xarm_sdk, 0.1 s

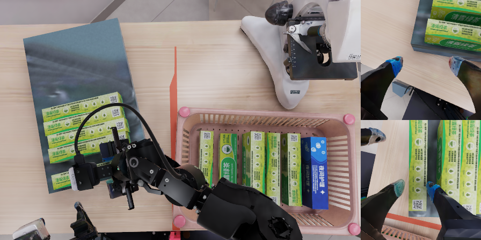R 259 144 127, -12 53 -84, 97 22 0, 41. L 169 253 125, 66 28 -70, 38 -93 -1, 80. Camera 292 -18 714, 13 -1 -99, -3 -100 0
right.set_servo_cartesian([259.4, 144.5, 126.7, -179.7, -33.2, 102.7])
right.set_gripper_position(373)
left.set_servo_cartesian([168.5, 253.3, 125.5, -179.1, -45.9, 21.5])
left.set_gripper_position(736)

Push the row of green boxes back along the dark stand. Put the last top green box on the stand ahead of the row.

right.set_servo_cartesian([261.9, 144.7, 136.9, -180.2, -33.4, 102.5])
right.set_gripper_position(375)
left.set_servo_cartesian([168.5, 253.1, 125.4, -179.1, -45.9, 21.5])
left.set_gripper_position(732)
